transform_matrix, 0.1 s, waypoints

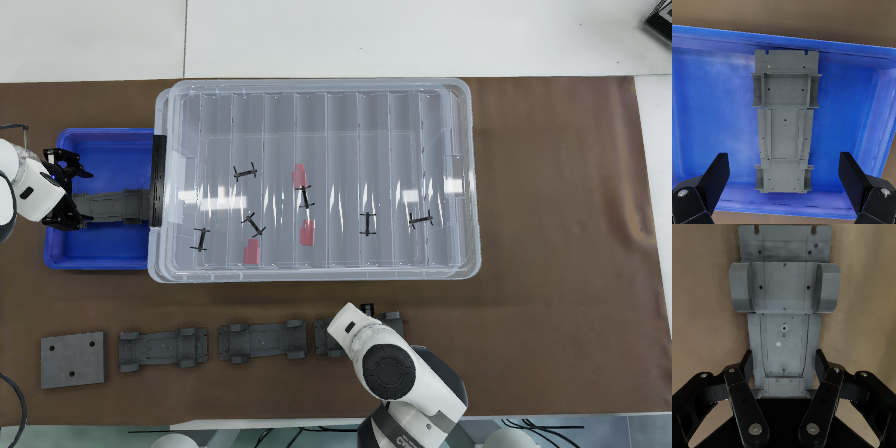R 316 -57 17, -1 0 -100, 100 8 -1, 68. L 611 518 123, 0 0 -100, -100 -8 0, 87. Camera 444 8 858, 14 0 -99, -1 -100 0
right matrix: -0.082 0.997 -0.011 0.316 0.997 0.082 0.004 -0.057 0.004 -0.011 -1.000 0.017; gripper: 0.068
left matrix: 0.076 -0.997 -0.003 0.611 -0.997 -0.076 -0.004 0.518 0.004 0.004 -1.000 0.123; gripper: 0.087

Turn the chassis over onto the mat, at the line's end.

right matrix: -0.064 0.998 -0.005 0.317 0.998 0.064 0.000 -0.061 0.000 -0.005 -1.000 0.011; gripper: 0.028
left matrix: 0.076 -0.997 -0.002 0.613 -0.997 -0.076 -0.013 0.519 0.013 0.003 -1.000 0.122; gripper: 0.088
